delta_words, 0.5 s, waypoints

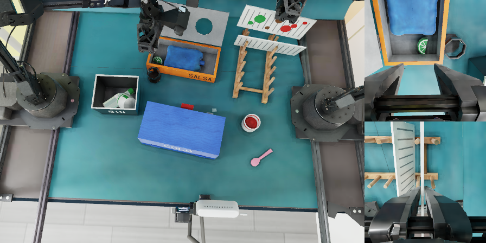R 306 663 531, -15 99 1, 18 2 98, 4. L -81 732 468, 9 100 -5, -20 -3 -98, 45. Camera 836, 1 96 26, 100 -1 0

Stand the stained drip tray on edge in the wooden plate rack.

R left 1 down 58 away 3 tipaway 1 tipleft 1 close 4 L right 3 down 13 away 7 tipaway 2 tipleft 2 open 1
